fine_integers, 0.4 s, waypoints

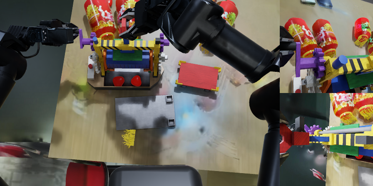R 553 66 381, 0 69 -72, -100 0 0, 50. L 604 257 250, 43 -51 -75, -86 1 -50, 17. Camera 155 20 1162, 24 0 -97, 0 -100 0
55297,6596,38118,-17687,17746,7151,4979,60446,25654,25008,19012,-22297,11181,1706

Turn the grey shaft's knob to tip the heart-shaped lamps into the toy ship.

55286,6618,38120,-17687,17746,7150,680,60714,25697,24566,19015,-22331,11135,0
